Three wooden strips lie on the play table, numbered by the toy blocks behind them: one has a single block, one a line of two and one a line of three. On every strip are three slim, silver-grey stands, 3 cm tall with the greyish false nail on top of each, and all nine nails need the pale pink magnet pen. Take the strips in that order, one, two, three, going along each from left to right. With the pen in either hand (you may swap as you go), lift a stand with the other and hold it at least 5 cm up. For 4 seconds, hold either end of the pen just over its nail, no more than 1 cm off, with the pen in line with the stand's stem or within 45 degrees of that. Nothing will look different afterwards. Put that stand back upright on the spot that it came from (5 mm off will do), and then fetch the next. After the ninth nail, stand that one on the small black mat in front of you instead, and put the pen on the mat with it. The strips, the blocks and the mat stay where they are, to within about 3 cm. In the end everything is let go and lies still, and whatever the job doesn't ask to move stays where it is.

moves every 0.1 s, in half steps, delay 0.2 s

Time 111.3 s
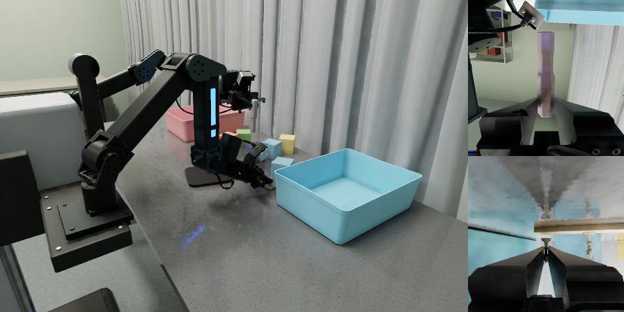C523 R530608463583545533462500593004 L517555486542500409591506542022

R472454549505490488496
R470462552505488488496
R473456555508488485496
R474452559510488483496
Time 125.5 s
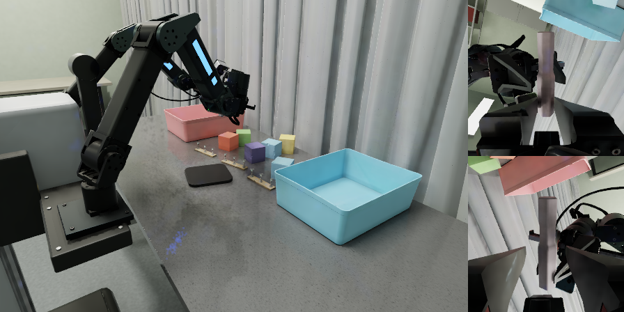C523 R492556511484514598405469489046 L495549510561503421574534559022

R501504502
R502504501
R502504501
R501504502
R501504502
R502504501
R501504502
R501504502
R502504501
R501504502
R501504502498500501460
R501502502498500501460
R502502501500500500469
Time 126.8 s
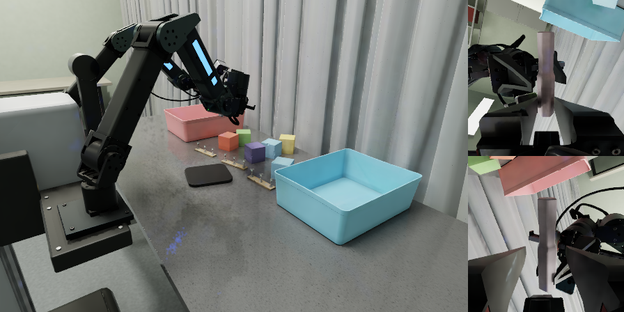C523 R492556511484514598406469489031 L495549510561503421574534559022

R502502501500502500481
R503502503500502500481
R503502503500502500481
L500500500500500500526
L500500500500500500526
L500500500500500500520
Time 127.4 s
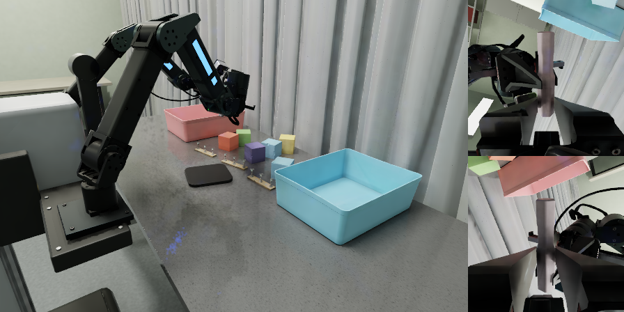C523 R492556511483514598406469488020 L495549510562503421573534559026

hold
hold
hold
hold
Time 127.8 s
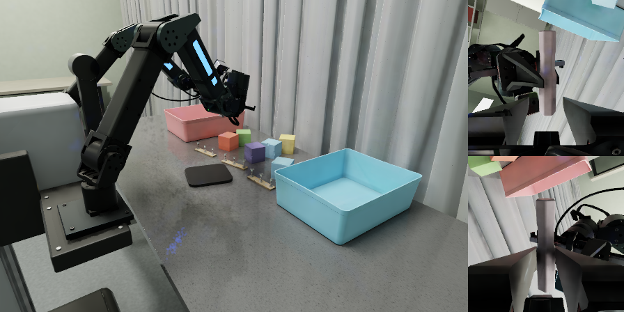C523 R493556512484514598406469489020 L495549510562503421573534559046

L487500514
L477500529
L464504545500498500477
L456508551501494502477
L460520538503486505488
L469532525506480507500
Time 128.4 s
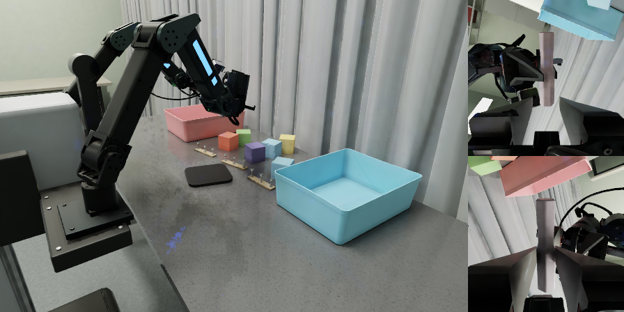C523 R493556512484514598406469489020 L489549517564504423572534561025

L477546521509470510500
L477552523511462511500
L477550529515458510500
L479548530515458508500
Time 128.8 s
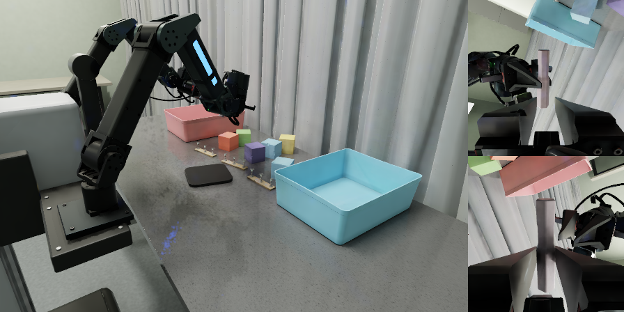C523 R493556512484514598406469489020 L483557521575512435558536574024

R493500512499496498490 L477550529515460508500
R488502524499492498490 L477550529513460509500
R477504544498486499490 L477546531513460509500
R468506558496480499490 L477542531513460509500
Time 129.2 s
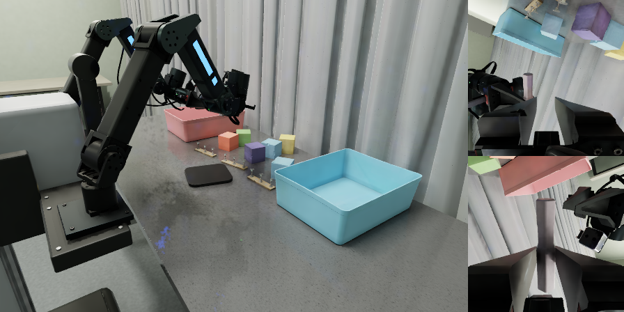C523 R492556514483514598406469488020 L477567525588523458534532588024

R472508541496484499490 L485526523510472506500
R472510541496484499490 L489522520507476504500
R473508553498482499490 L484528519507474504500
R468508556498482499490 L482530519508472506500
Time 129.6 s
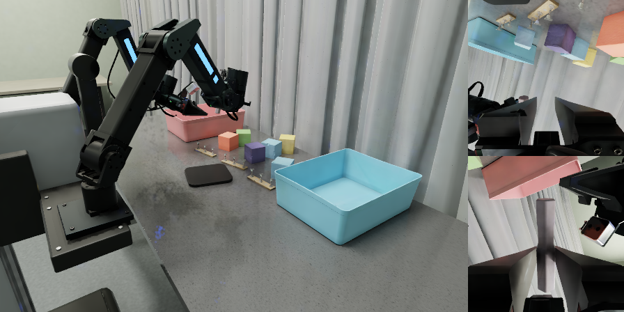C523 R488556524474515595407470479020 L473574529593530478514527595024

R463510556496480499490 L483532521508470506500
R466510559496478499490 L481536522508468508500
R471510547496482499490 L482532519508474506500
R472512541494484502490 L479536522508470508500
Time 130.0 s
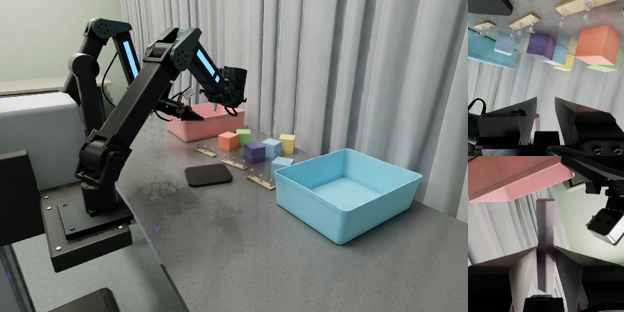C523 R482556537463516592410471468020 L469581532593536496495522597024

R473510545496484499490 L474544526511464509500
R476510535496486499490 L470550529511458509500
R481512522496488501490 L470546529513458509500
R489510507496492501490 L483524521507472504500
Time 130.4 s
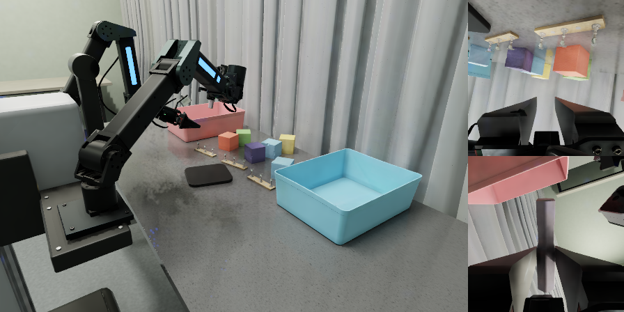C523 R477557546455518588412471461020 L464589535589542517474514596024

R498508499 L484520519507474502500
R497506497 L480524520507474504500
R497504497 L478530518506474507500
R499506496 L487516514505482503500
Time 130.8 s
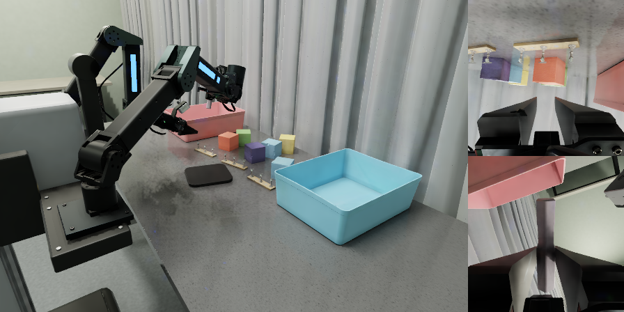C523 R476558548453519586413470460020 L461595538582545535458507590024

R497506497 L489512511504484501500
R497506497 L488512509504486501500
R497506497 L488514509502486501500
R497506497 L488512509502488501500
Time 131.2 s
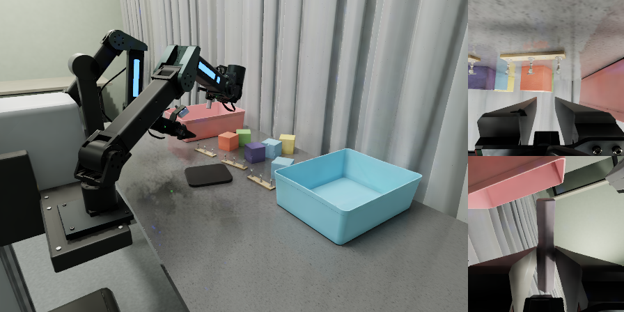C523 R476558548453519586413470460020 L459599540577545544449503586024

R499506496 L489510507502488501500
R499506498 L491510506502488501500
R499504498 L491510506502488501500
L491506506502490499500
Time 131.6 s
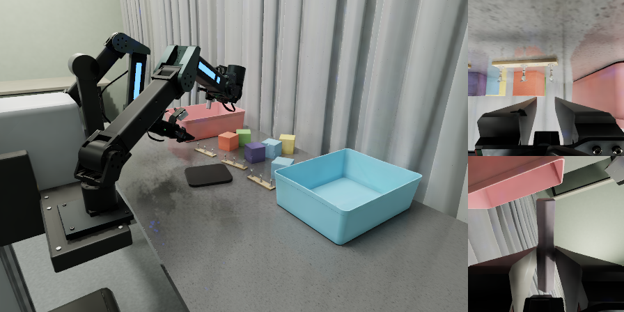C523 R476558547452519586414470459020 L457601541573546550444501583024

L495502505
L497500505
hold
hold
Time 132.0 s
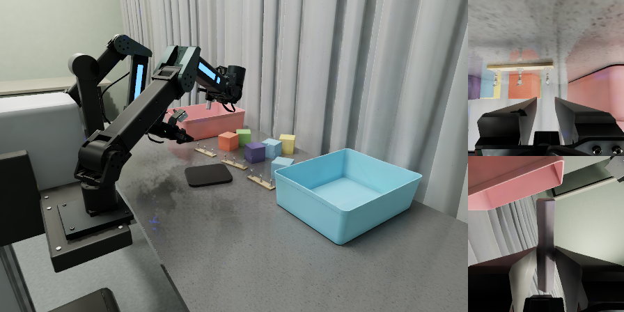C523 R476559547452519586414470459020 L457602542572546552441499581024

hold
L499510502
L499522502
L508528508
L516526514
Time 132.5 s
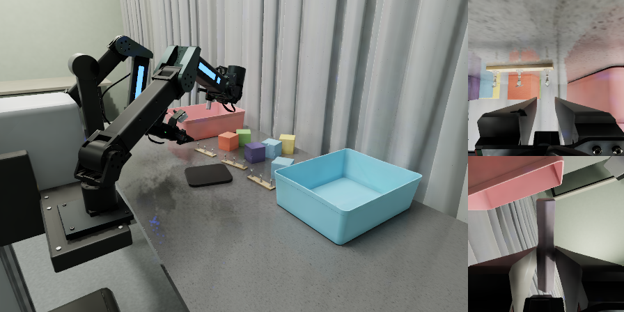C523 R476559547452519586414470459020 L456604542571546553441500581024

L513516511
L511512509
L511512509
L509514510
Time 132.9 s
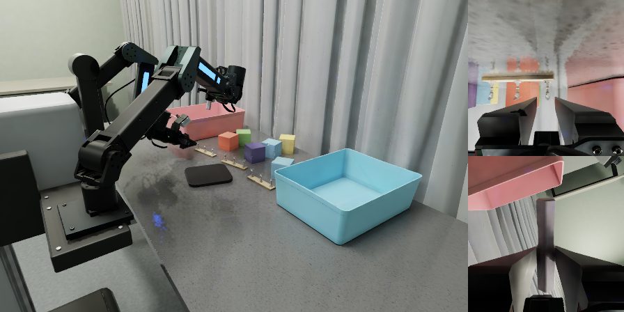C523 R476559547452519586414470459020 L460608544572545553440500580024

L508514508
L505512505
L505512505
L507512504
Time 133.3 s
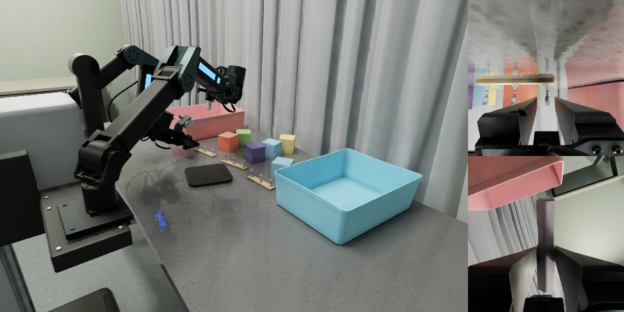C523 R476559547452519586414470459020 L462610546571545554440500580024

L507510504
L502508501
L499506498
L498506499
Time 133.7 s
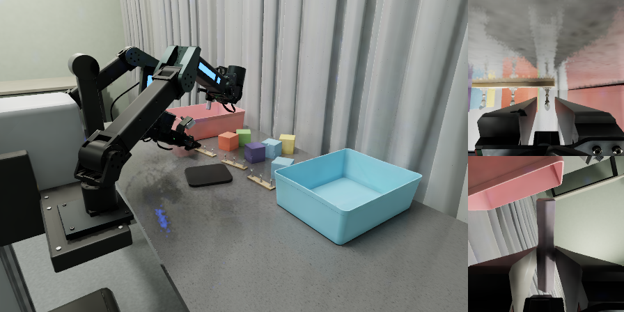C523 R476559547452519586414470459020 L463611547571545554440500580024

L498504499
L499504498
hold
hold
L499504498
L498504499
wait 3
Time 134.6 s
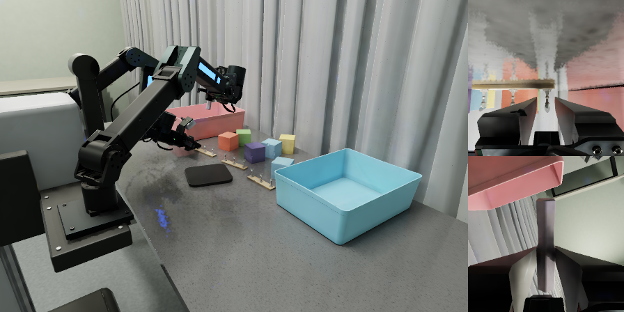C523 R476559547452519586414470459020 L463611547571545554440500580024

hold
L499502498500502500476
L499500498500502500476
L500498500500500500490
hold
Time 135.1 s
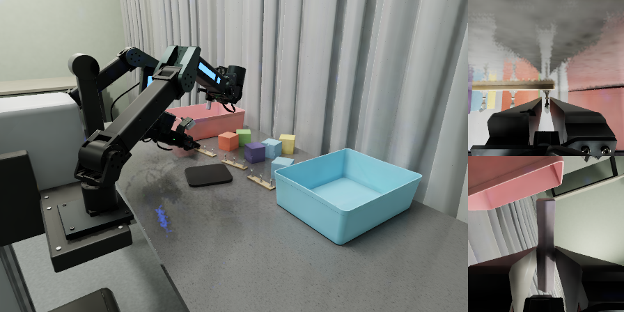C523 R476559547452519586414470459020 L463612547572546553441500580005

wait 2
L502484499
L500468500
L503444497498504499496
L506432492495506497496
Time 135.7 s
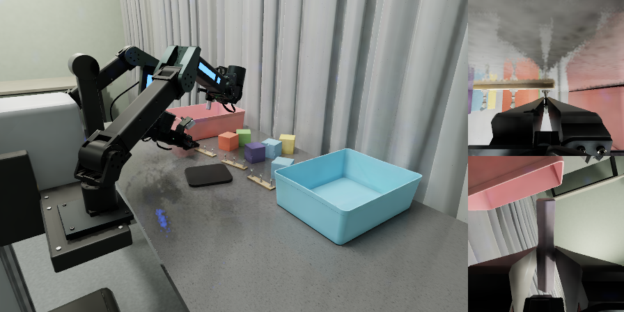C523 R476559547452519586414470459020 L462609547571546553441500580005

L514430482490514494496
L519436472483522492496
L522436465479528491496
L523434461477530492496
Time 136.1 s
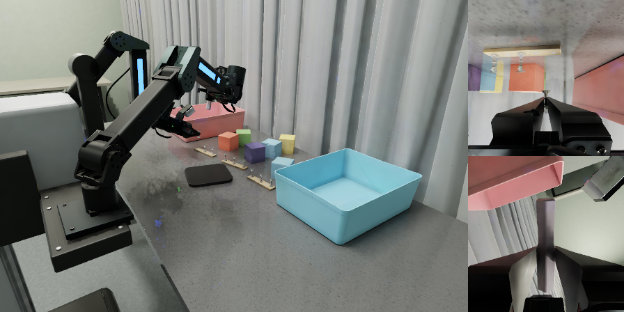C523 R476559547452519586414470459020 L465595544577546544448506585005

L524438465479528491496
L526444472481524493496
L531454492489514497496
L533460508493506498496
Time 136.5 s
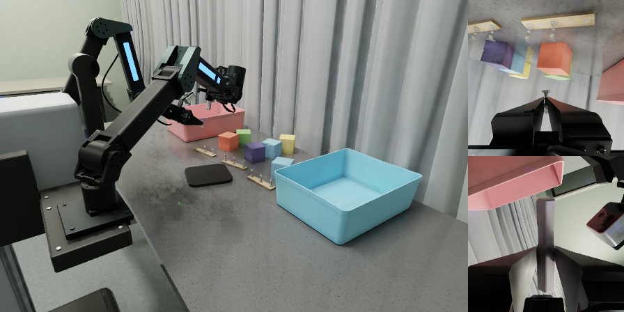C523 R476559547452519586414470459020 L469583538586546524464520591005

L528472511
L521478509
L512486505
L507490502
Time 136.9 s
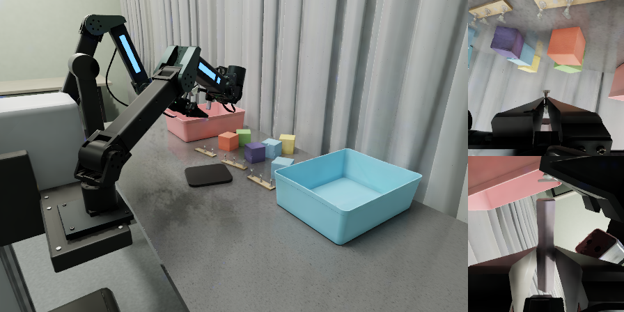C523 R476559547452519586414470459020 L474578540586546521466523591005

L504492501
L506490500
L507490502
L505490503
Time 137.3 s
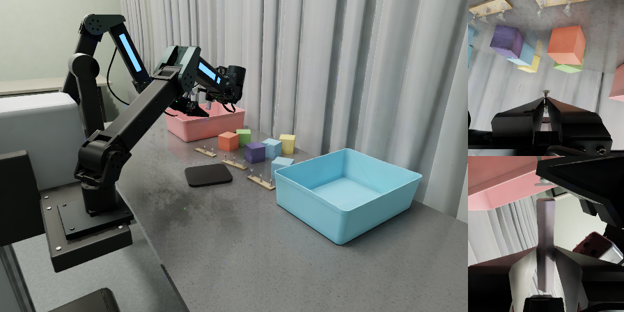C523 R476559547452519586414470459020 L475577540586546520466523591005

L504490501
L504492501
L504492501
L504492501
L504492501
L504492501
L504492501
L504492501
L504494501
L502496501
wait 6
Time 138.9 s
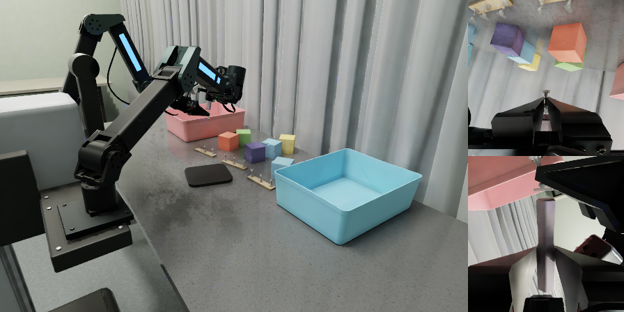C523 R476559547452519586414470459020 L475577540587546520466523591005

hold
hold
hold
hold
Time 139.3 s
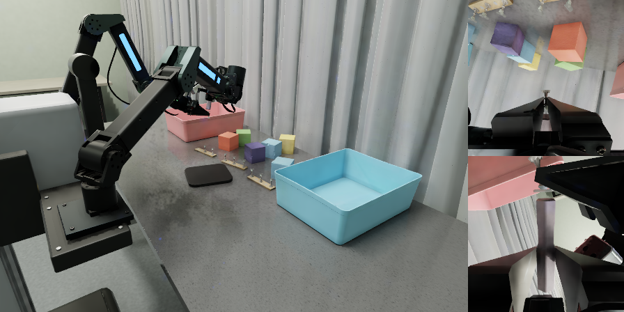C523 R476559547452519586414470459020 L475576540587546520466523591005

hold
hold
hold
hold
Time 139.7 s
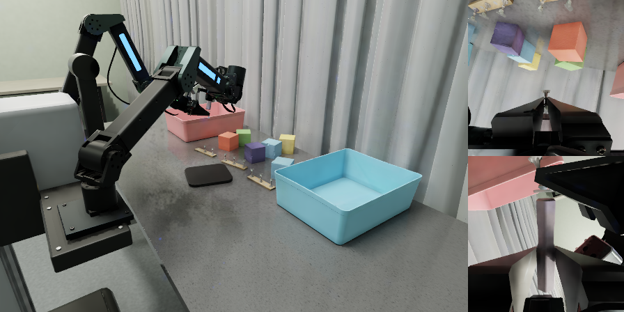C523 R476559547452519586414470459020 L475576540587546520466523591005

hold
hold
hold
hold
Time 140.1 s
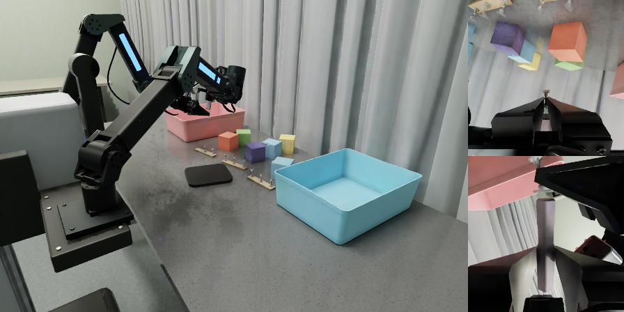C523 R476559547452519586414470459020 L475576540587546520466523591005

hold
hold
hold
hold
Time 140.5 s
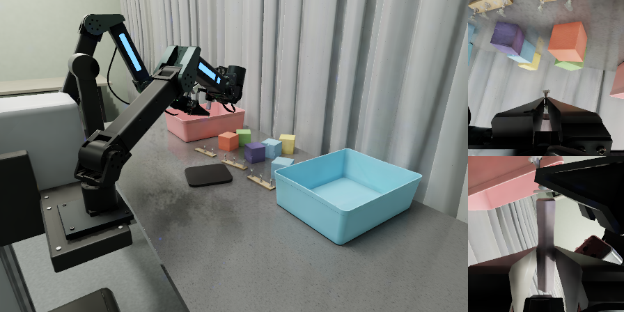C523 R476559547452519586414470459020 L475576540587546520466523591005

hold
hold
hold
hold
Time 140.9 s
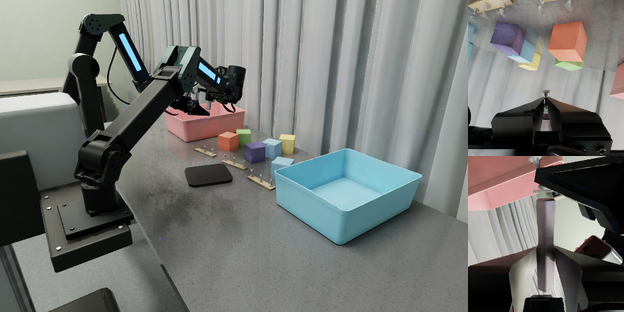C523 R476559547452519586414470459020 L475576540587546520466523591005

hold
hold
hold
hold
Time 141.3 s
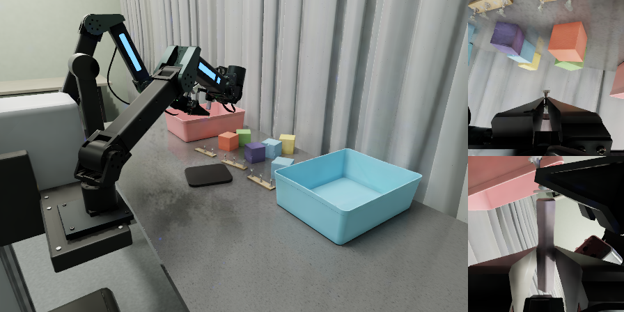C523 R476559547452519586414470459020 L475576540587546520466523591005

hold
hold
hold
hold
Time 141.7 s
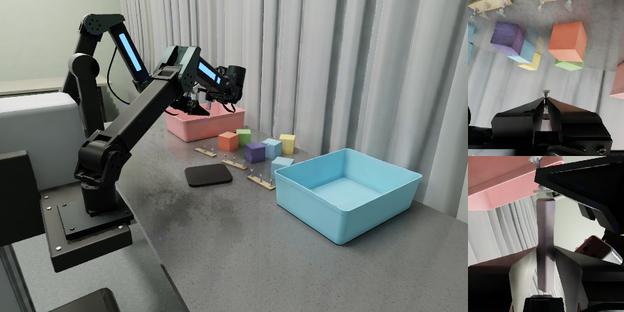C523 R476559547452519586414470459020 L475576540587546520466523591005

hold
hold
hold
hold
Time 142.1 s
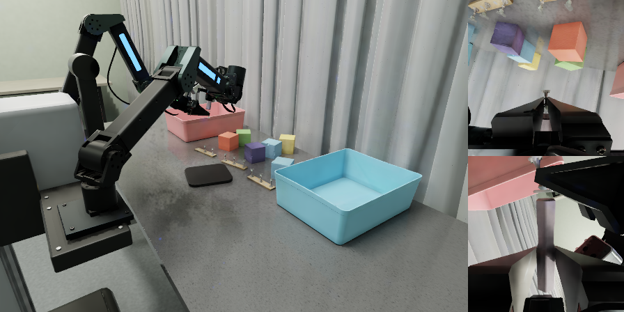C523 R476559547452519586414470459020 L475576540587546520466523591005

hold
hold
hold
hold
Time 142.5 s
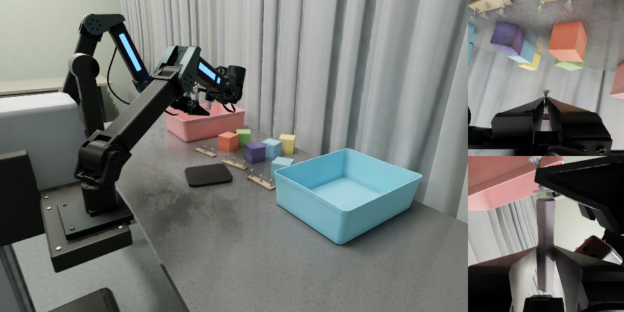C523 R476559547452519586414470459020 L475576540587546520466523591005

hold
hold
L490512492
L478524487
L466542490503494503496
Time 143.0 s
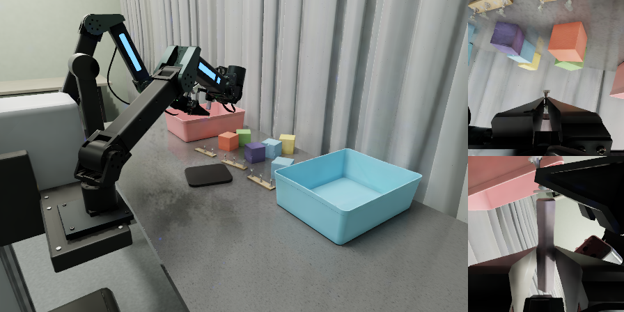C523 R476559547452519586414470459020 L475577540587545521466523591005

L462554496507490504496
L467562515514480507496
L473562530521474509496
L477562537523470510496
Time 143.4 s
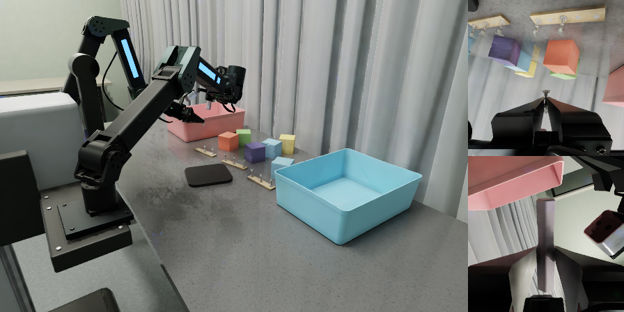C523 R476559547452519586414470459020 L468586539584547527461519590005

L476562540525468510496
L483540528516478506496
L489532520511486503496
L493536514511490501496
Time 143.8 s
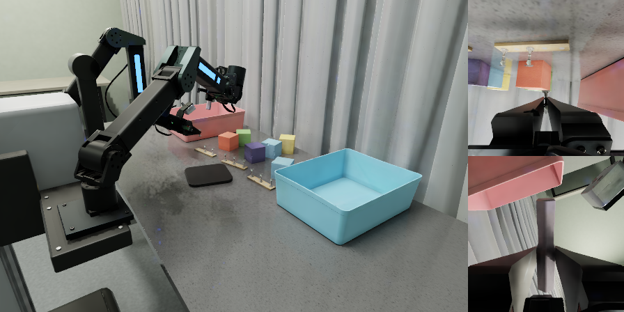C523 R476559547452519586414470459020 L464598544575547546445505583005

L487546512508490506496
L490528509505492505496
L495520505504496501496
L496524501
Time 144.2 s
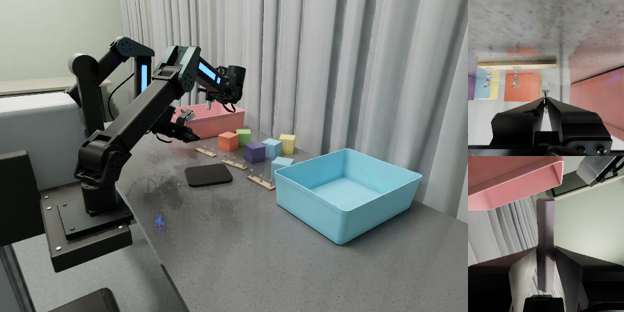C523 R476559547452519586414470459020 L463604547572546552441501581005

L496526499
L496520499
L496518499
L496514499
